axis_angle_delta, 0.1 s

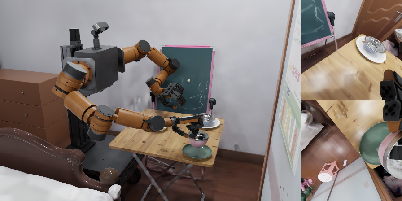R 675 -237 98, 18 -6 -98, -97 -17 -17, 2, tips -99 -83 139, -84 -94 131, -53 -98 122, -37 -91 43, -19 -109 35. L 503 162 136, 58 1 -81, 81 -14 58, 42, tips -96 77 146, -99 120 153, -74 136 149, -37 90 44, -18 109 36. Camera 938 -1678 862, -32 88 -34, 94 34 0

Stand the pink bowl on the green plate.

right position: 0.2 -1.2 -0.2; rotation: -0.84 -0.48 -0.26 0.3; gripper: 0.1; thumb: -0.1 0.0 0.0; index: 0.0 -0.1 0.0; middle: 0.0 0.0 0.0; ring: 0.0 0.0 0.0; little: 0.0 0.0 0.0
left position: 0.0 0.0 0.0; gripper: 4.1; thumb: 0.0 0.0 0.0; index: 0.0 0.0 0.0; middle: 0.0 0.0 0.0; ring: 0.0 0.0 0.0; little: 0.0 0.0 0.0
